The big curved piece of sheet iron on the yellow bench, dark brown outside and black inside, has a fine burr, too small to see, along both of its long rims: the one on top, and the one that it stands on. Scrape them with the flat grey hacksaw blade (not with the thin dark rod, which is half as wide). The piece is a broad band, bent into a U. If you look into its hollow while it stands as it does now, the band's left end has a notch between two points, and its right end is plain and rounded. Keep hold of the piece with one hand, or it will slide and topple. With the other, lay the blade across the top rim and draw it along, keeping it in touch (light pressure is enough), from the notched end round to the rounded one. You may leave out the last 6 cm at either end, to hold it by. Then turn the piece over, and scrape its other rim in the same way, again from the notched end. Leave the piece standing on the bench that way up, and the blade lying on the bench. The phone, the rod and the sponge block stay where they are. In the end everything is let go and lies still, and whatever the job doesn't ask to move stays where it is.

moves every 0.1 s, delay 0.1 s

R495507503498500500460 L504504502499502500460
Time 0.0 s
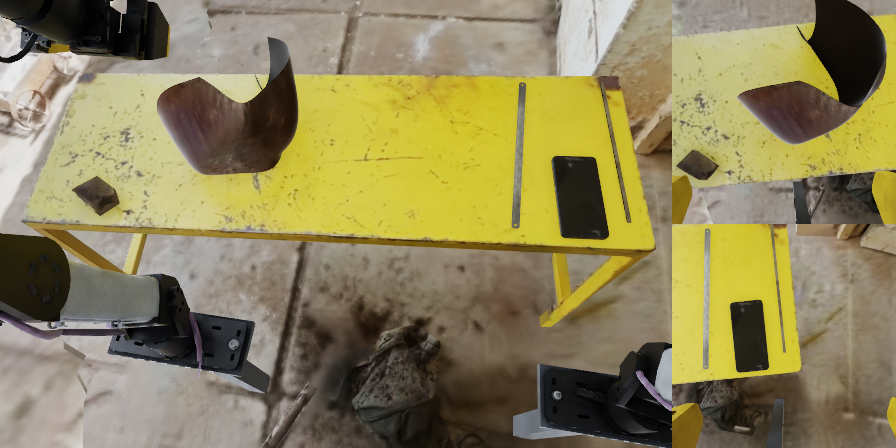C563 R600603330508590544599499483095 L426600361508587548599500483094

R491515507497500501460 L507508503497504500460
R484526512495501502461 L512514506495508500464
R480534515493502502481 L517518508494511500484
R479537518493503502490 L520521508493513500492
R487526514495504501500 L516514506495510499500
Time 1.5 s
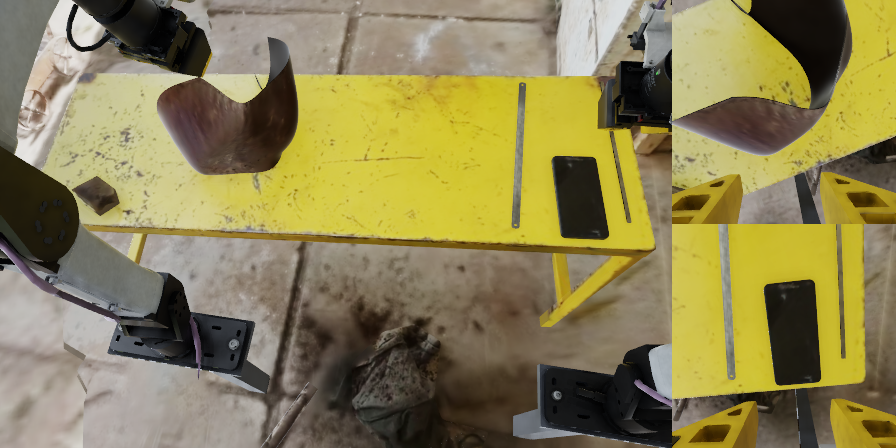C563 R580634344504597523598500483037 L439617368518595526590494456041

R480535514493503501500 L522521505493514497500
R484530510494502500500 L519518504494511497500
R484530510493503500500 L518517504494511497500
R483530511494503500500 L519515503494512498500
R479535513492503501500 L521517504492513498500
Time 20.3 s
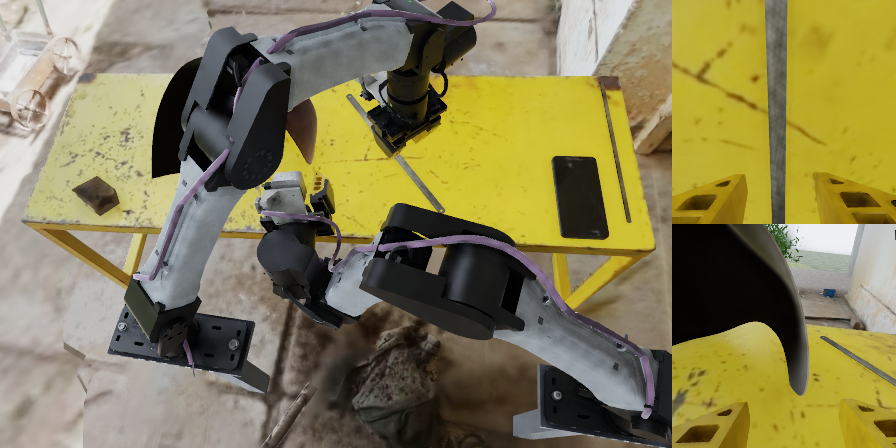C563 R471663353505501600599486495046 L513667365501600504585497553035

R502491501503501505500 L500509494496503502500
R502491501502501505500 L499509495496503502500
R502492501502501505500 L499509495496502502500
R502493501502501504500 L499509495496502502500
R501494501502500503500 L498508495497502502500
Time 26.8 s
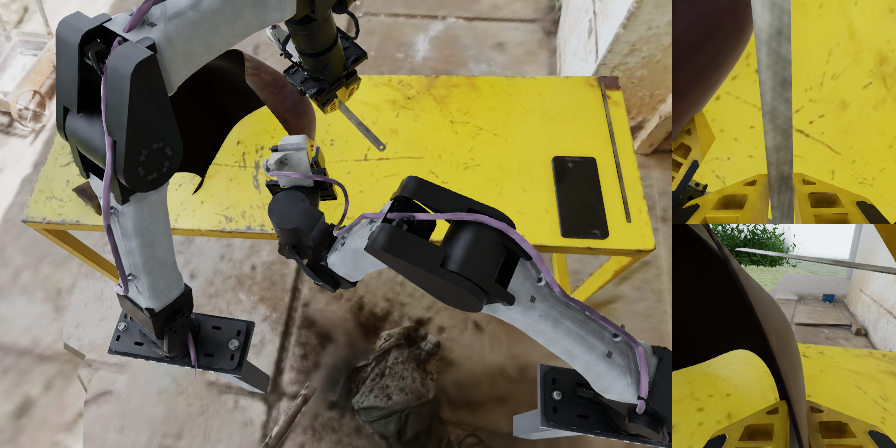C563 R473662368506498600599489494005 L485643373511599513579483559012

L453460500506497493490
L458466499506498493490
L459470498507498493490
L458471498507498492490
L458472498508498492490
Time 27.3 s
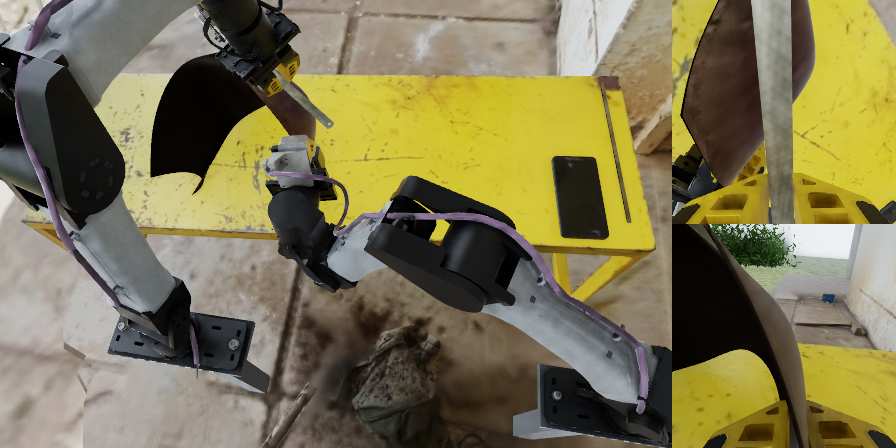C563 R473662368506498600599488494005 L466634374517597517574476563012

L458475498509498491490
L458480496510498491490
L460483497510498491490
L461486499512499491490
L462489501513500491490
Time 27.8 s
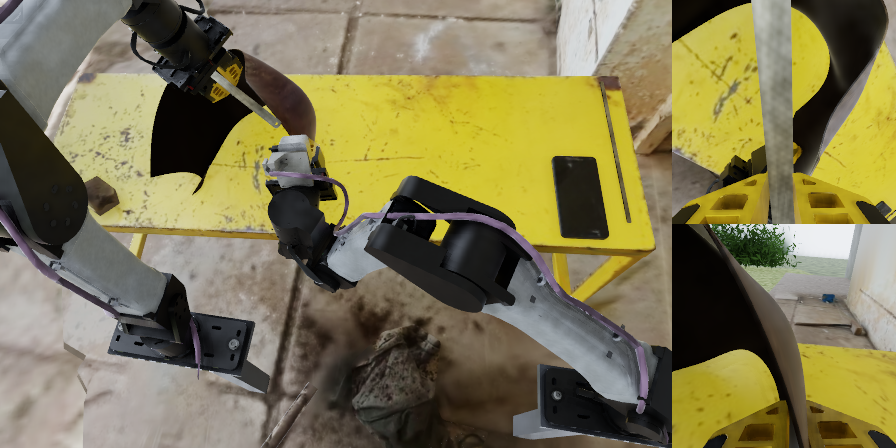C563 R473662368506498600599488494005 L447632372523595521566469568012

L463492500514500492490
L464494500515500492490
L465496501516500493490
L464497502516500493490
L464498503517500493490
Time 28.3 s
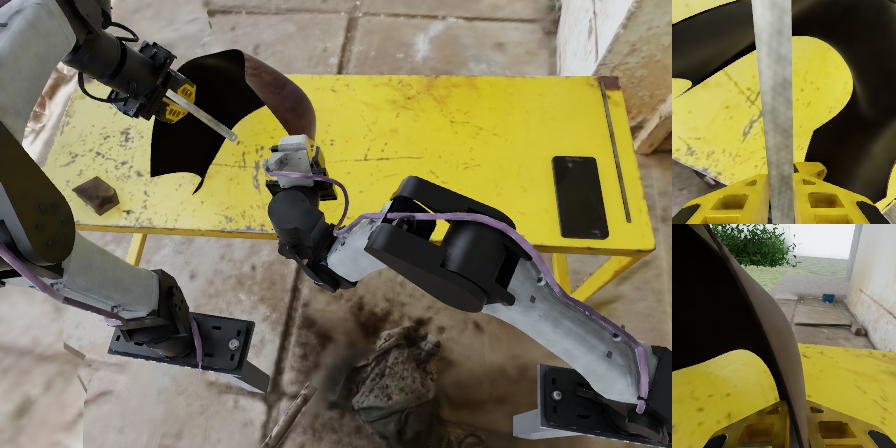C563 R473662368506498600599488494005 L430637368531591527558459570012

L464498503517501494490
L464498503518501495490
L477491506516502497490
L477493506516502497490
L473496506516501497490
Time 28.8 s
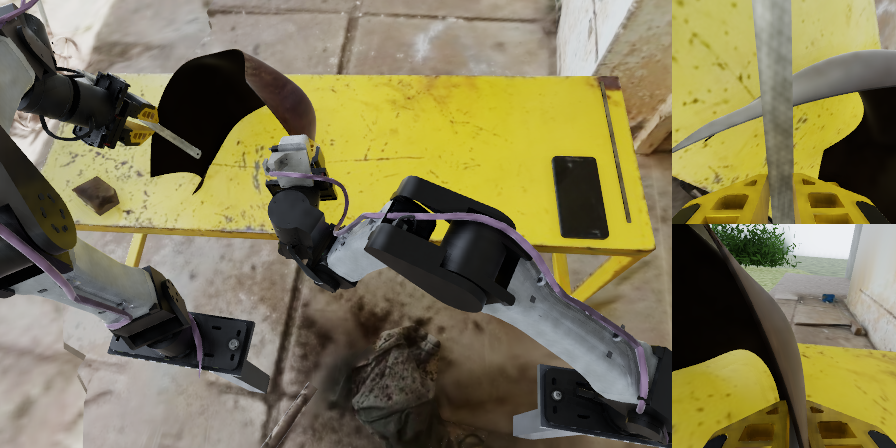C563 R473662368506498600599488494005 L416643366536586536551450570012

L465503504515500496490
L461508505514498496490
L467508508514500496490
L474505510514501497490
L478500511514501499490
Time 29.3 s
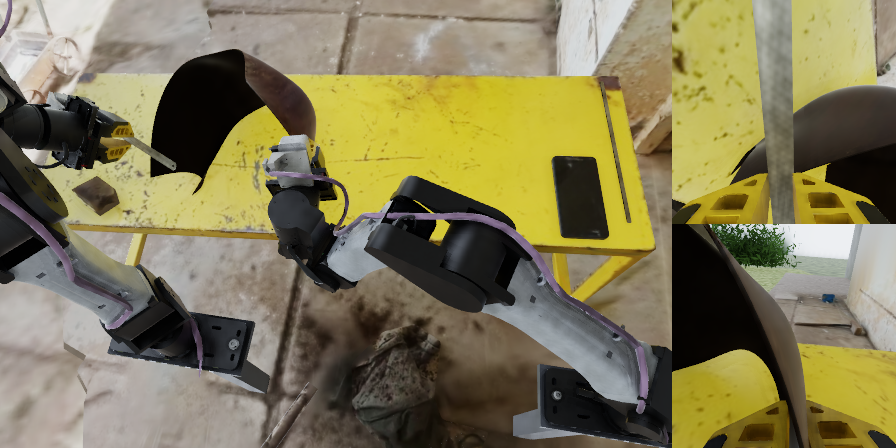C563 R473662368506498600599488494005 L402650365540580545544440567012

L484496510512501500490
L487495509511500500490
L488495509510500500490
L488496508509500499490
L488496508508500499490
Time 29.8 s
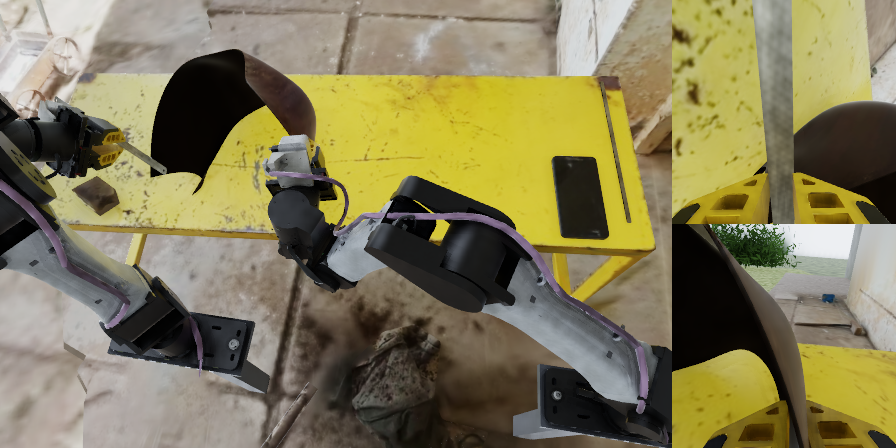C563 R473662368506498600599488494005 L397654366542576550542435563012

L489495508508499500490
L489494508508499500490
L489493508509499500490
L490493507508499500490
L493492507507500500490
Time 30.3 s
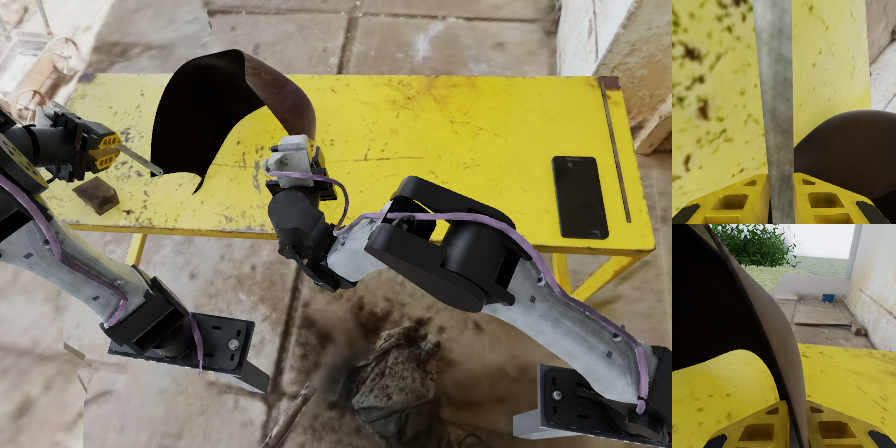C563 R473662368506498600599488494005 L395656367542574552540433562012

L495490506506500501490
L496490506506500501490
L496489506506500501490
L496489506506500501490
L496490505505500501490
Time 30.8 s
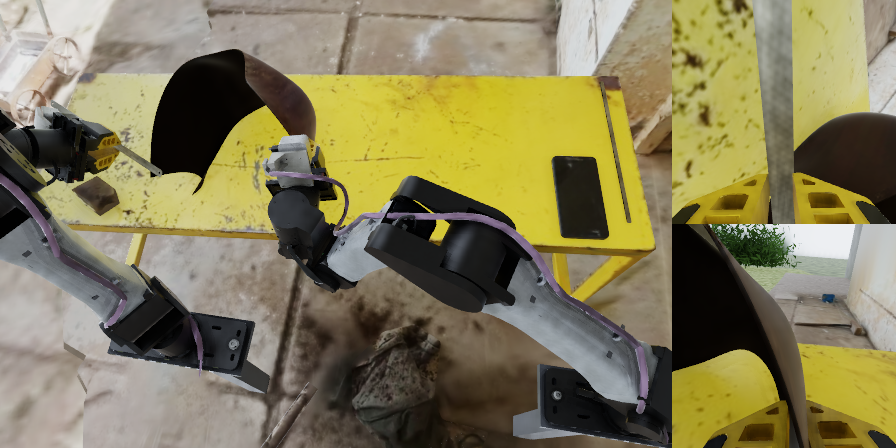C563 R473662368506498600599488494005 L394656367543573554540432561012

L496491504504500501490
L497492503503500501490
L497493503
L497494503
L498495502
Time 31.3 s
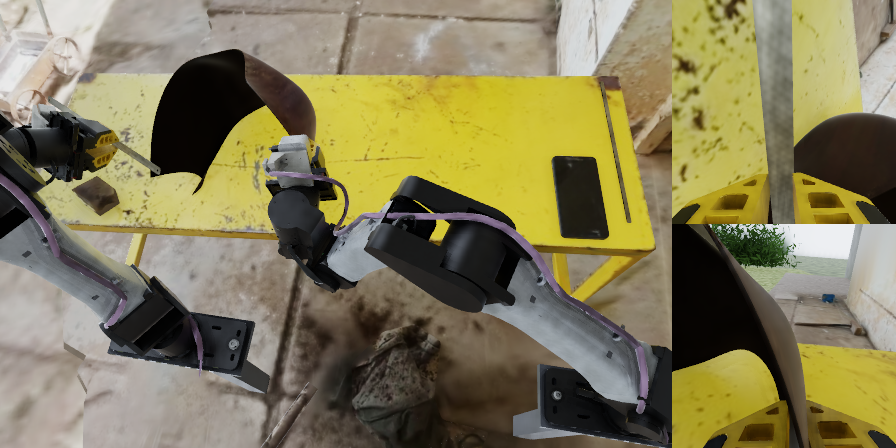C563 R473662368506498600599488494005 L394655368543571556540430559012

L499497501
L500498500
hold
hold
hold
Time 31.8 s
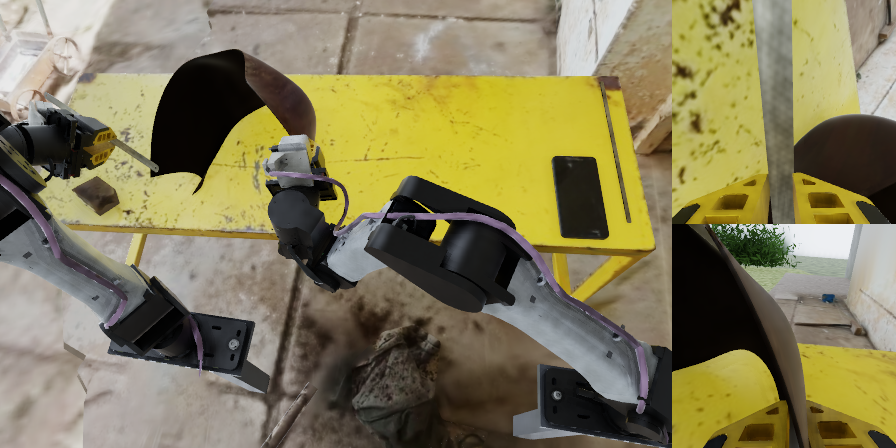C563 R473662368506498600599488494005 L393654369542571557541429558012

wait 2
L504506502
L508512503498501499490
L509515505
L511518504497500497490
L512520505496499497490
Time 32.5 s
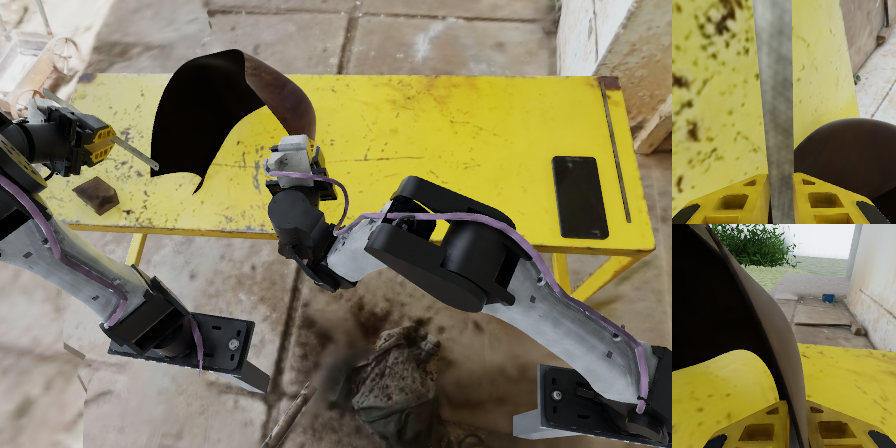C563 R473662368506498600599488494005 L393654370541570558542429556012

L511521505496499497490
L507516505497499498490
L504512505497499498490
L504511506497500498490
L505511508498502499490
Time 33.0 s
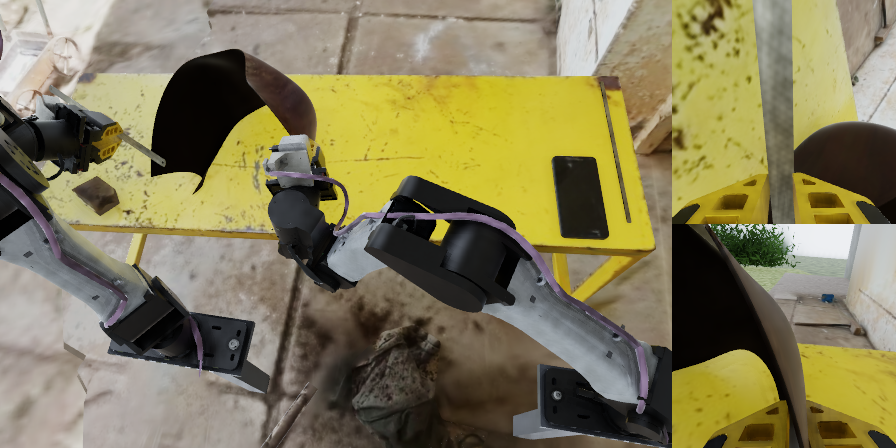C563 R473662368506498600599488494005 L395655372541570559541428556012

L506509512498503499490
L507507515499503499490
L507505518499504499490
L508504519500504499490
L509503521500504499490
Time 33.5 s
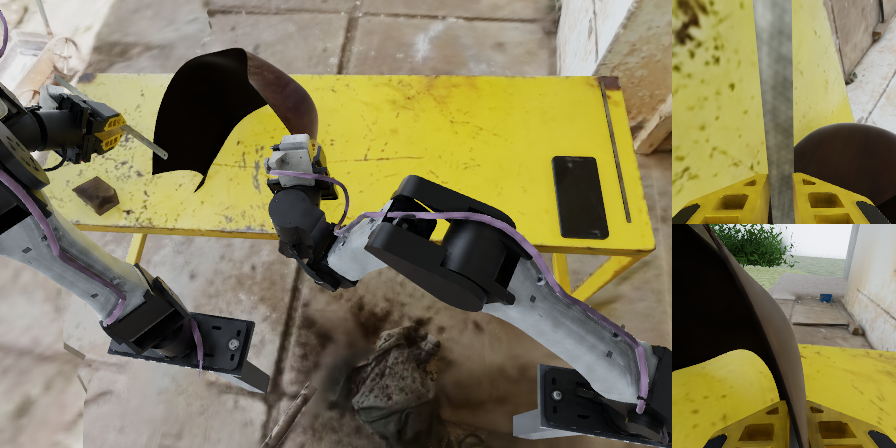C563 R474662368507498600599488493005 L396653377543569558544428553012

L510502522500505498490
L511502523500505498490
L511502524500505498490
L513503522499505497490
L513503522499505497490
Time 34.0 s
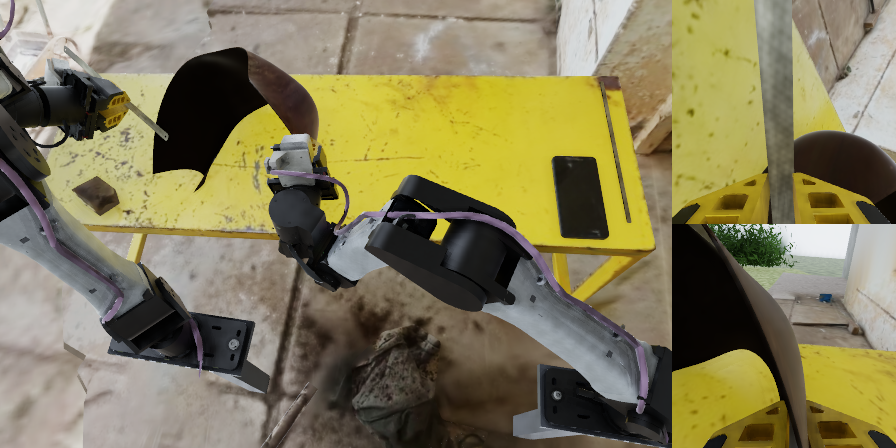C563 R474662369507498600599489492005 L398650384545567559548426547012

L514503521499506497490
L516504520499506497490
L517505520498506497490
L518505520498507498490
L519505520498507498490
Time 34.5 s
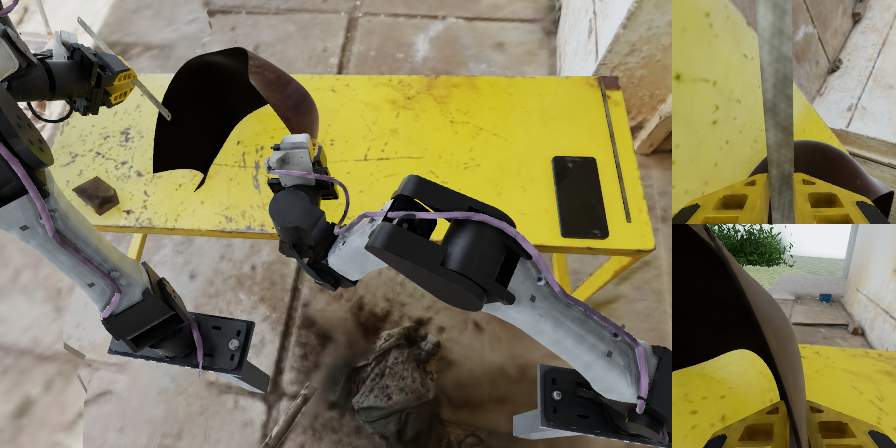C563 R474662369507498600599489492005 L402645394550564558552424539012

L519505519498508499490
L520505518499508499490
L521506518499509500490
L522506518499510501490
L523506518500511502490
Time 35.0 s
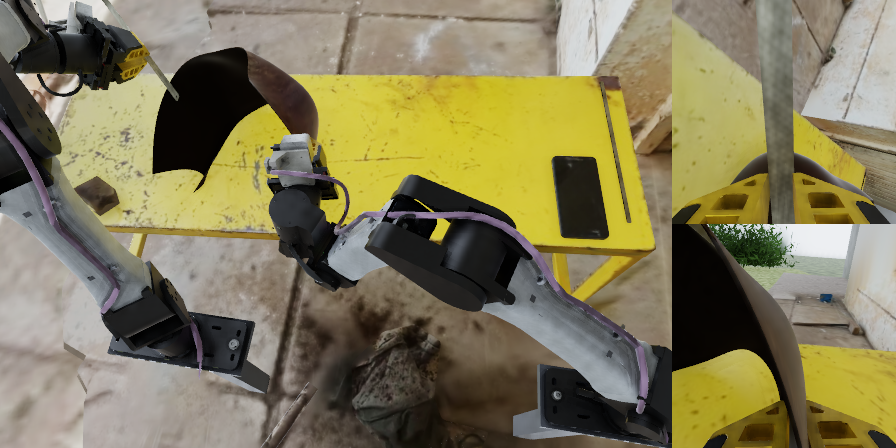C563 R474662369507498600599489493005 L408641401554563556556423532012

L525506517501513503490
L526507516501514504490
L527508515501515505490
L528509514501516505490
L530511512502517506490
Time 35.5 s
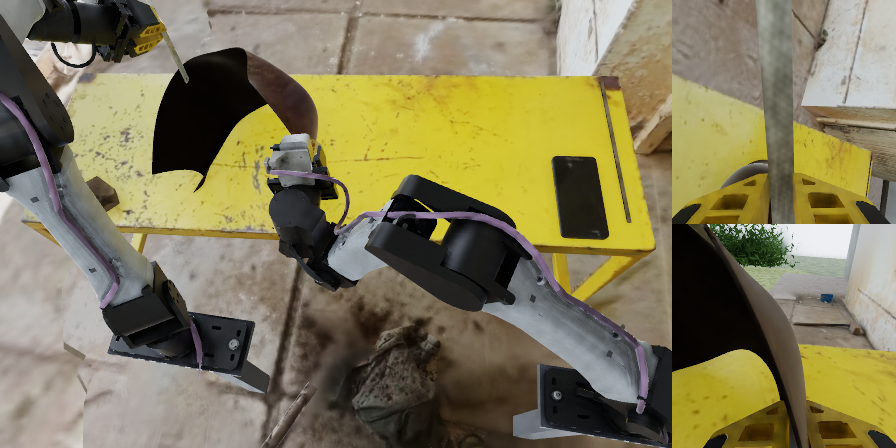C563 R474662369507498600599489493005 L417636410560562551564425516012

L532512510502517506490
L534513507502518507490
L535514506503519507490
L536515504504520508490
L536516502504521508490
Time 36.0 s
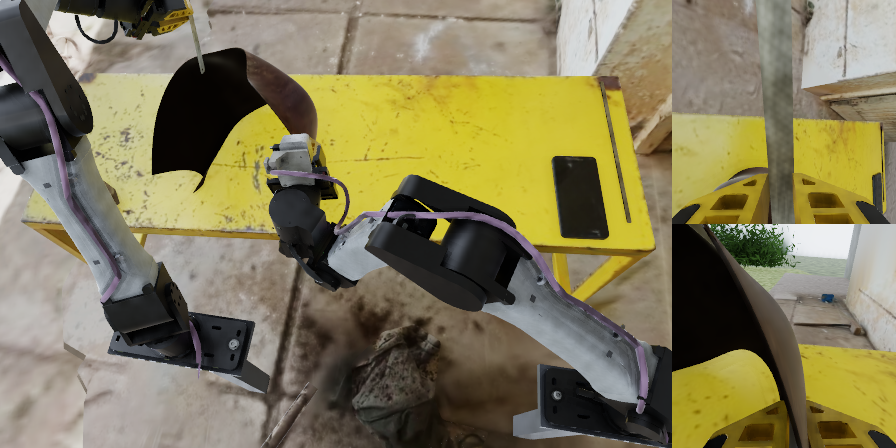C563 R473662369506498600599489493005 L429632414566562543571430494012

L536517500504521508490
L536517499504522508490
L535518498504522508490
L534518497503522508490
L534520496503523508490
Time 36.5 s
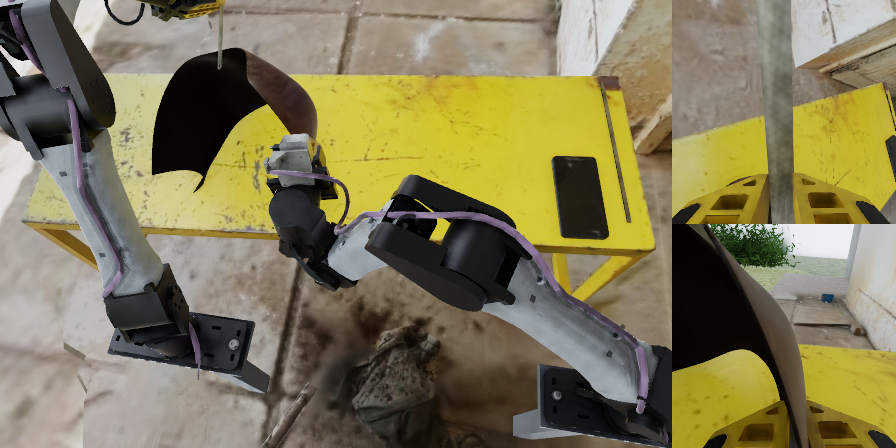C563 R473662369506498600599489493005 L443629415571562533571437467012

L534521495502523508490
L534523491502523508490
L534525489501523507490
L532523481501522507490
L530520475502522507490
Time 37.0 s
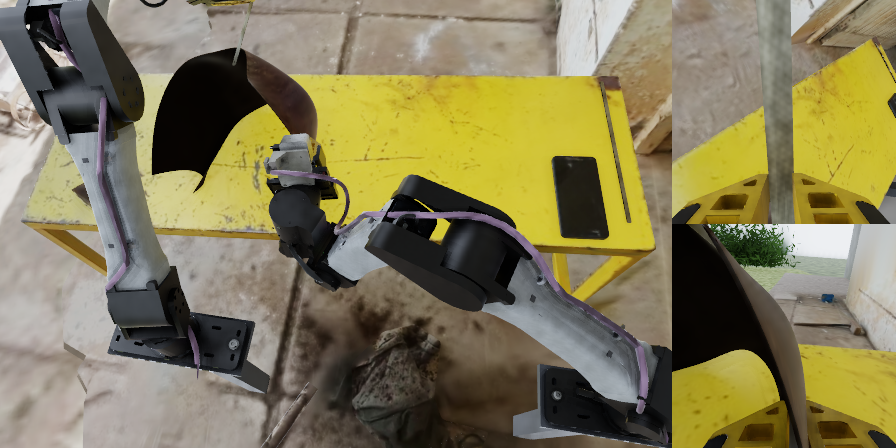C563 R473662369506498600599489493005 L457628413574565519562446442012

L525521469501521508490
L523521465500521508490
L523521461498520508490
L521521459497520508490
L517521459496518508490
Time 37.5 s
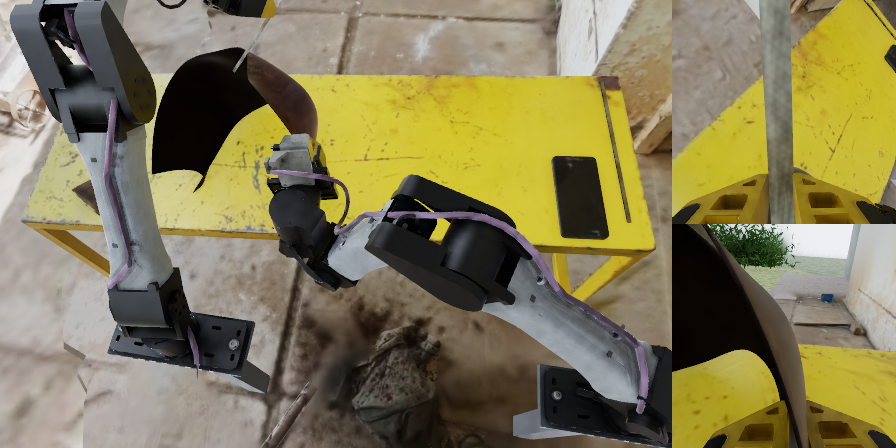C563 R474662369507498600599489493005 L464630405572569507550456426012

L513520460496517509490
L511519461496515510490
L510517462496513510490
L510516463496511511490
L509514465496510512490
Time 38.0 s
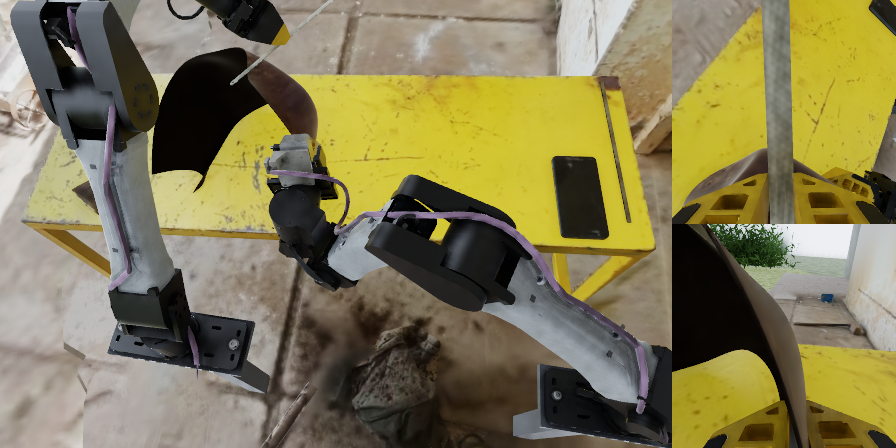C563 R474662369507498600599489493005 L469632393566575496540460417012

L509513468496508512490
L509513470495507512490
L510516472495504512490
L511519474496502512490
L512524474496500511490
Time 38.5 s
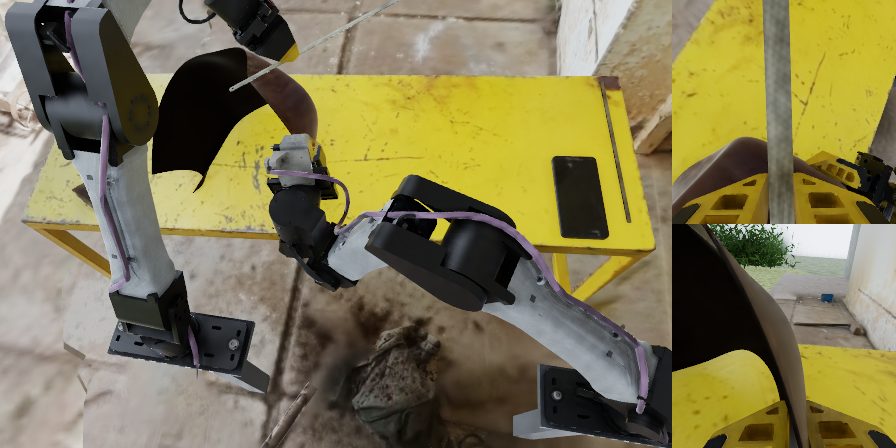C563 R474662369507498600599489493005 L472633385557582493536468413012

L514529474495499510490
L513531477496498511490
L510526485501496510490
L508523490505496511490
L508523492505495511490
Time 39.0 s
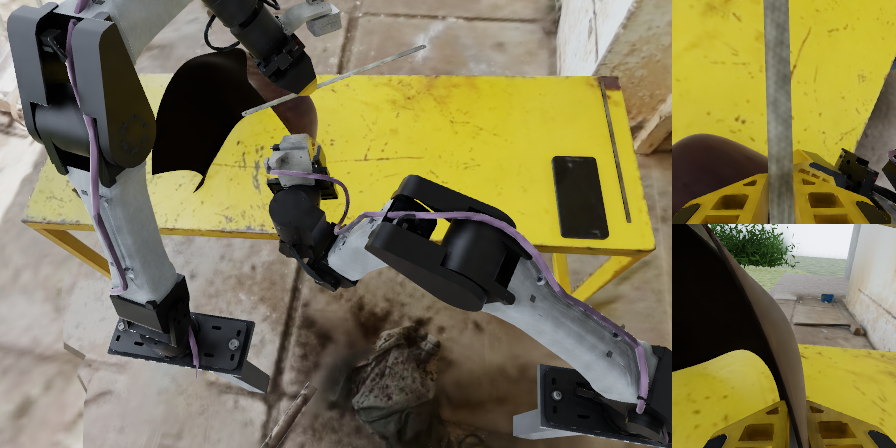C563 R474662369507498600599489493005 L478640374548587490538468413012

L508524493506495511490
L508525493505495511490
L506525494506495511490
L506525495507494510490
L506523497508494508490
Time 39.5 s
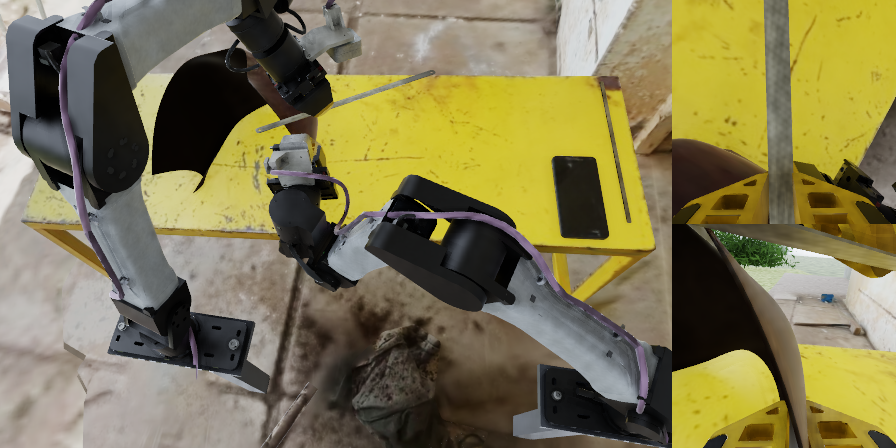C563 R474662369507498600599489493005 L482645370541591496542477412012

L507518500509494507490
L504507508506494505490
L500500512502494504490
L498489512500495503490
L500481509499497503490
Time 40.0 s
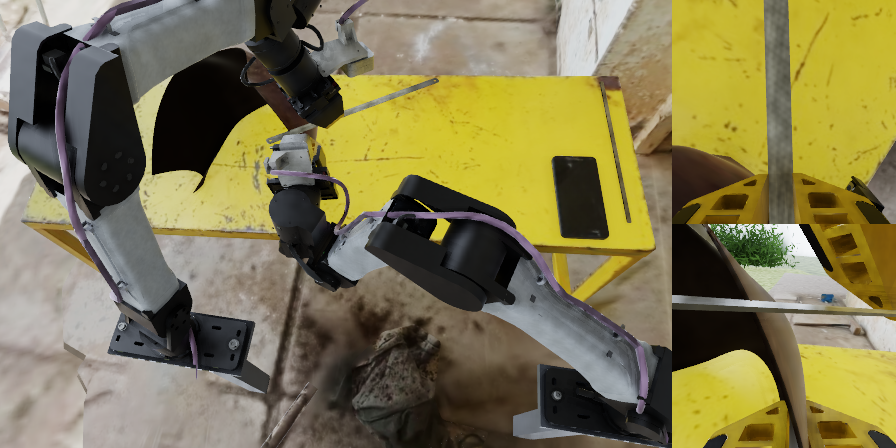C563 R474662369507498600599489493005 L485647369536593504546486412012

L498492503497498504490
L495506498495498506490
L493517494493498507490
L493518496493498506490
L495516498495498505490
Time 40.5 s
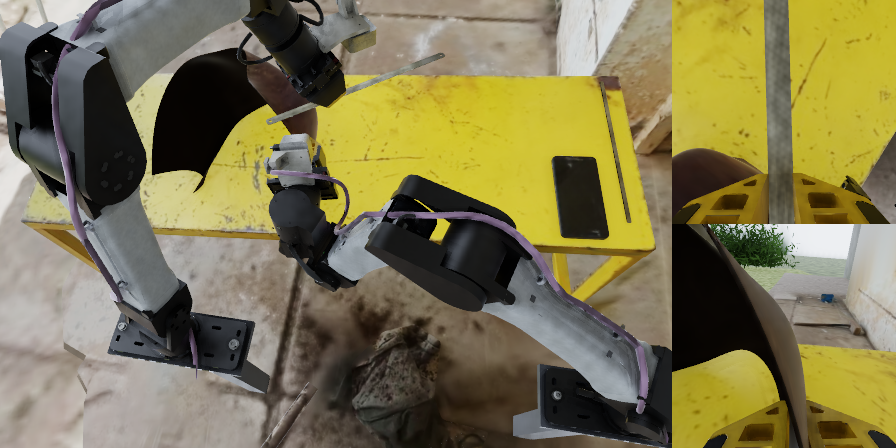C563 R474662369507498600599489493005 L486640371538592506546487412012

L496515499496498505490
L496512500497498504490
L497508500498498503490
L499504499
L499501499
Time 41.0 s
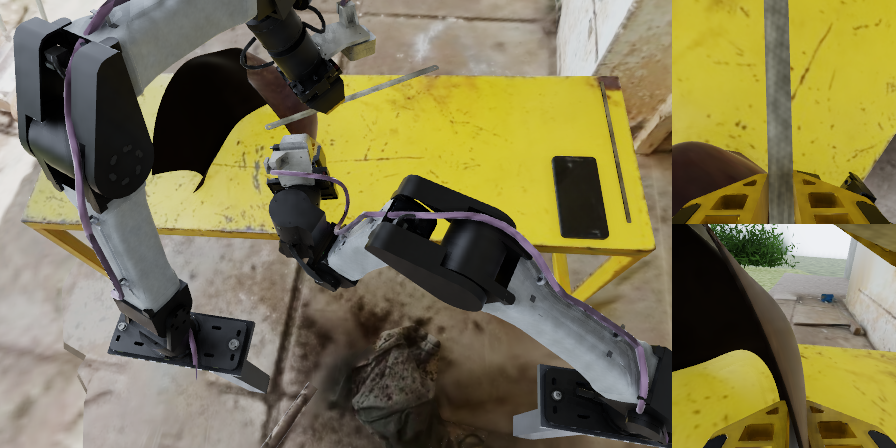C563 R474662369507498600599489493005 L485644371534594503548486413012

hold
hold
hold
L498491499
L495482499501500500490
L487472499503500500490
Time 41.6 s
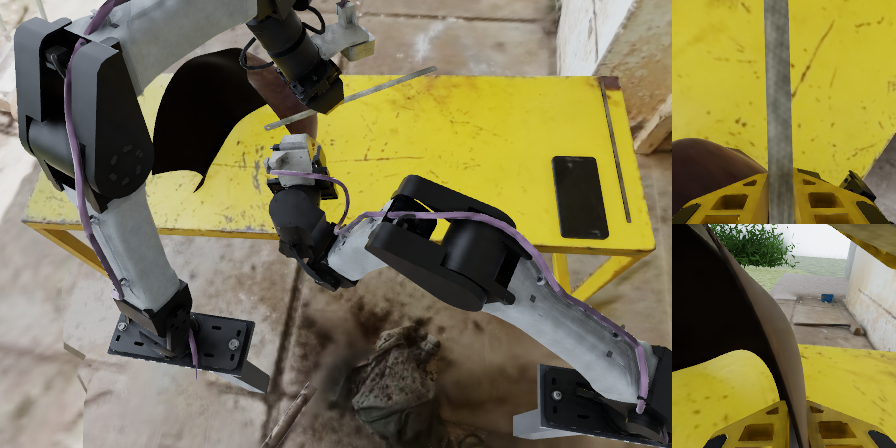C563 R474662369507498600599489493005 L484644370533594503549486414012

L480464499505500500490
L471459496507499500490
L466453493510500500490
L473459492510501500490
R501497500498500501496 L472463491509502500490
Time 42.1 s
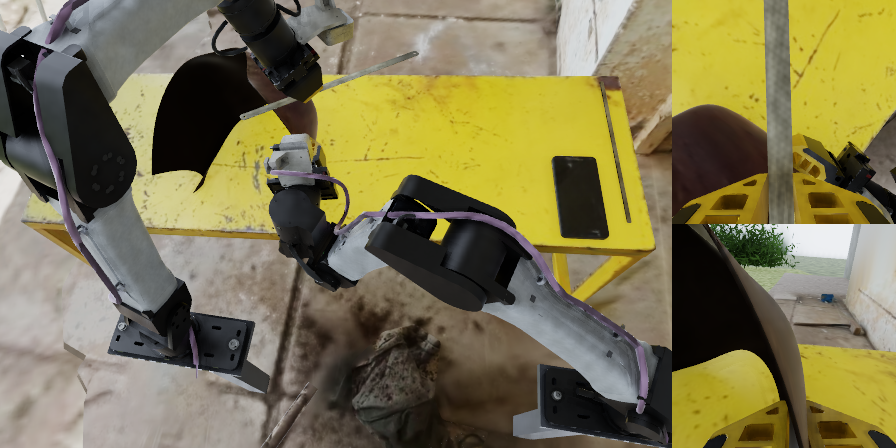C563 R474662369507498600599489493005 L476634370531595507552489415012

R501493500497500502496 L470467490509502501490
R501492500496500502496 L471471491508501501490
R500482500492500504496 L465467488510501502490
R501472500488501507496 L461465483510501502490
R501468500485501510496 L458467481510501502490
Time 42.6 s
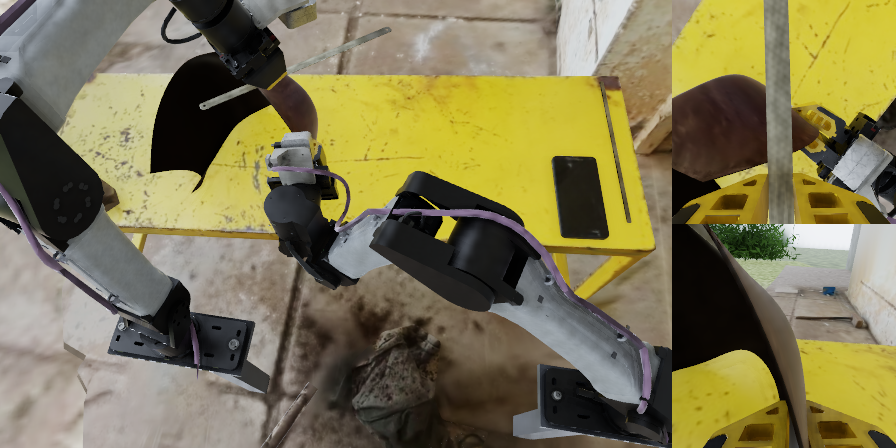C563 R474661368506504600599491494005 L465623367531594516553498415012

R501465501483502513496 L458469479510501503490
R501467502487502512497 L470479482508503503490
R501466502486503514497 L473483481507503503490
R502465502484503516497 L472484479507503503490
R503464502482503517497 L468483477508501503490
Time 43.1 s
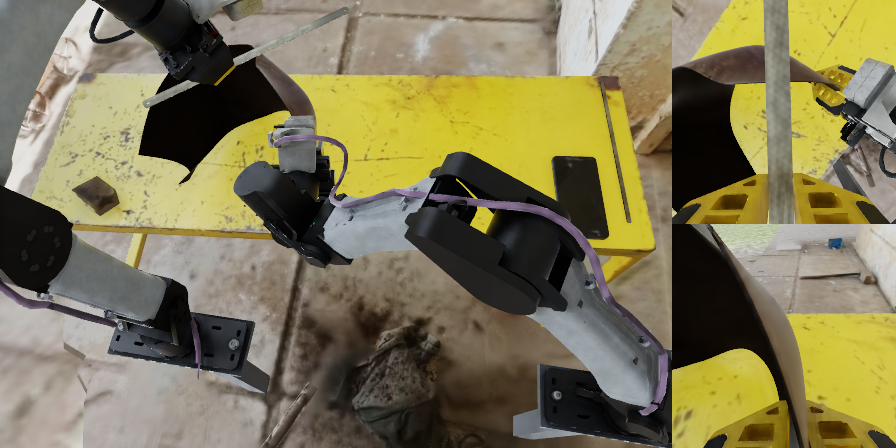C563 R474659366506526596600500494005 L452613362528592527555507417012

R505464501480502517497 L468481475510502503490
R507466501480503518497 L472483474509502503490
R509467501480504518497 L474487475509503503490
R510468501480504517497 L477490477508503503490
R511468500480504517497 L480492478507504503490
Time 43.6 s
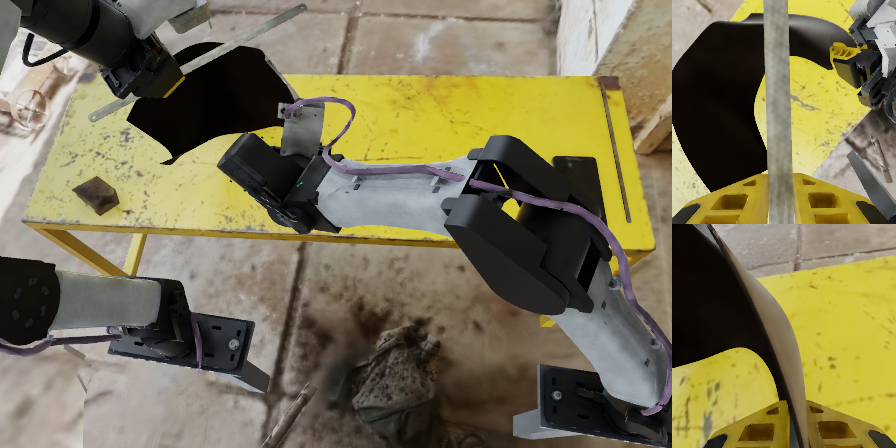C563 R473657363501552585598517489005 L439606353524590537557517420012

R511468497480503516497 L484493480507505503490
R510468496480502516497 L486494481507506502490
R510467495481501515497 L488496482507506502490
R509466495481500515497 L490495483507507502490
R509465494481500516497 L493496486507508503490
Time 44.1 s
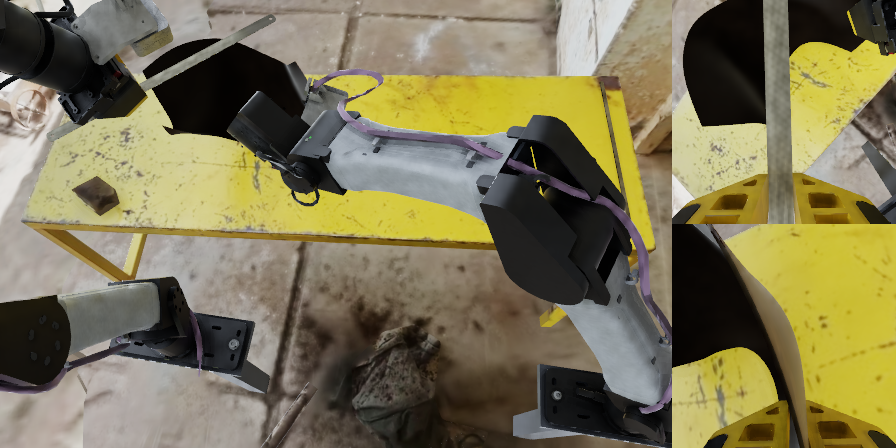C563 R476656360493574567592531476005 L430604346520588543556526421012

R508465494481499516497 L494496488507508503490
R508464494482499517497 L495498490506509504490
R507464494482499517497 L496497492506509504490
R506464493482499517497 L498497494506510504490
R505464493482498518497 L500498496506510503490
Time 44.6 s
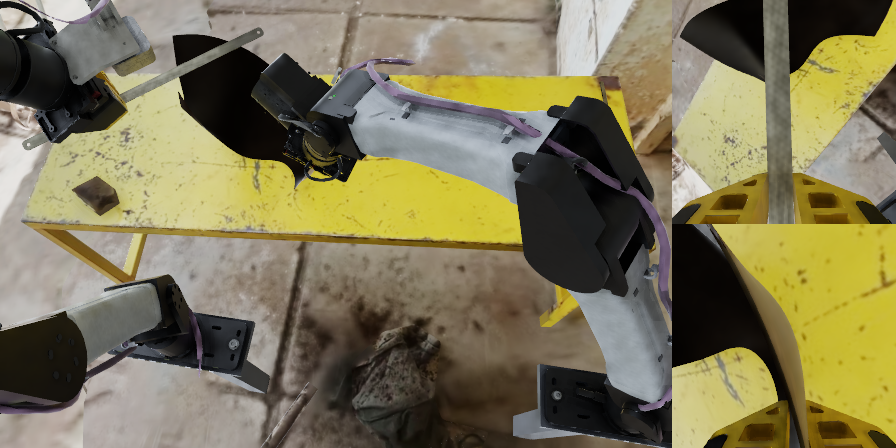C563 R479656357482587546585537463005 L426603343518587547551532420012

R505463492483498518497 L502498498505510503490
R505462492483497519497 L504497500504510503490
R504460492484497519497 L506496503504511503490
R503459493485496520497 L508495505504511504490
R502458494486496521497 L510494508504512504490
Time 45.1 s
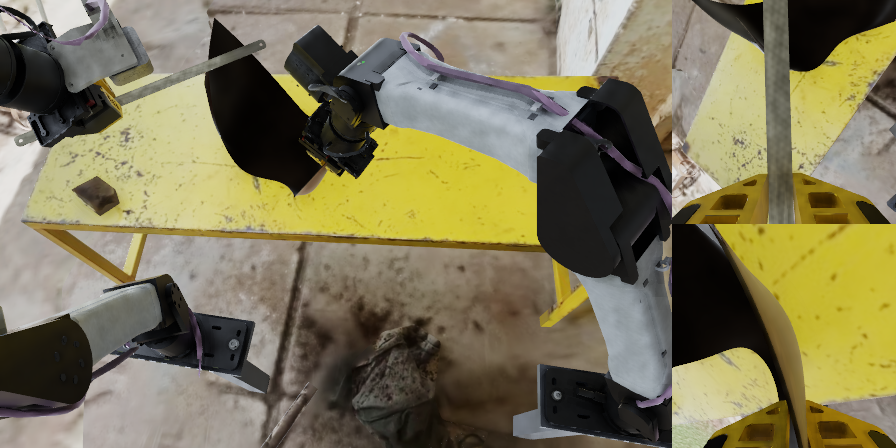C563 R482656352469593520576537446005 L425603342517586547543537418012

R502457493485496522497 L511492511504512504490
R502459491484496522497 L510490514504512504490
R502461488483496523497 L511489516504512504490
R502462486483495523497 L511489518504512504490
R502463485482495523497 L512490519504512504490
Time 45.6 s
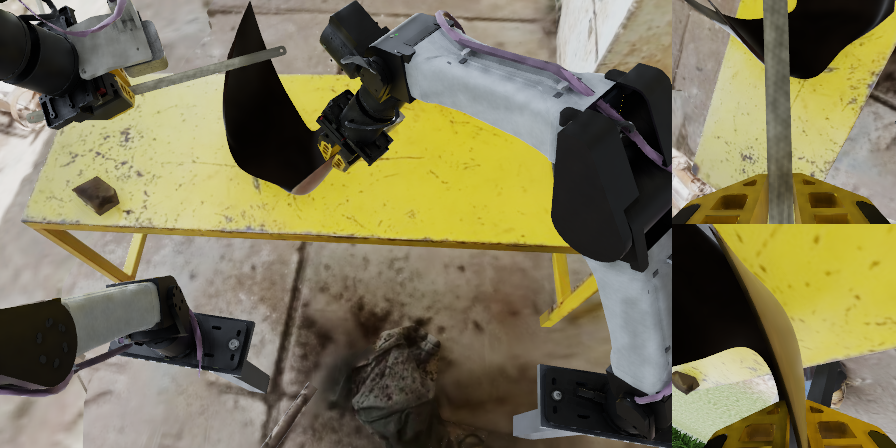C563 R484653350453588501565535433005 L429603346521588544531537412012

R502464484482495523497 L510491522504511504490
R503466482480495523497 L510491524504511504490
R503468481479495524497 L508492527505511504490
R503469480478495524497 L507492529506511504490
R503471481478495524497 L504493531507511504490
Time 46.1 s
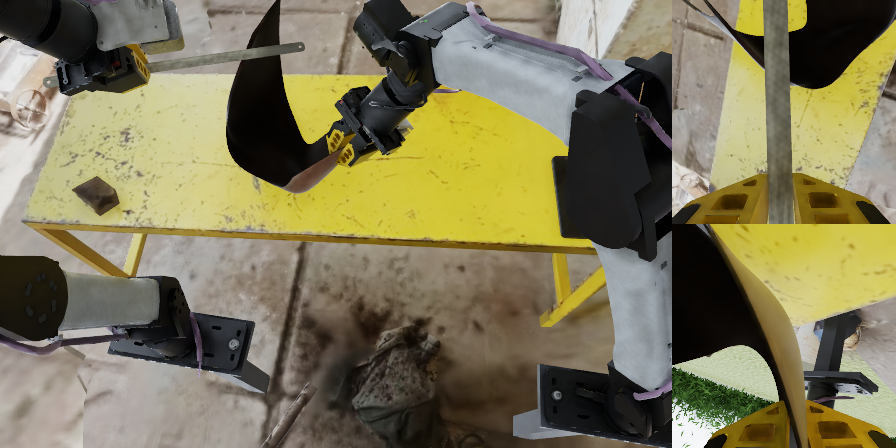C563 R486649348434573482554530421005 L433602354523589539517536408012

R503474482477495524497 L502493534507510505490
R503477483477495524497 L500494536508510505490
R502481486477496525497 L499495538508510506490
R502486488477496525497 L499497538508509506490
R502489490477497525497 L499497539508509507490
